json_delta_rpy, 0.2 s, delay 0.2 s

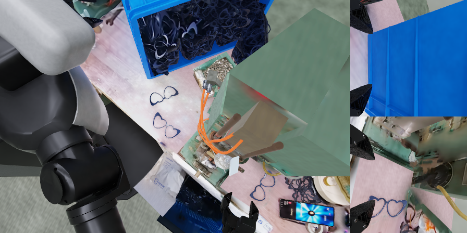R 319 -547 83, 67 36 -65, 52 -85 8, 77. L 267 341 254, 79 -21 -58, -26 -97 0, 92. Camera 152 -336 1059, 14 20 -97, 82 -57 0

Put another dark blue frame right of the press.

{"right": {"position": {"x": -38.7, "y": 41.0, "z": 7.5}, "rotation": {"roll": -3.9, "pitch": -2.2, "yaw": 11.6}}}
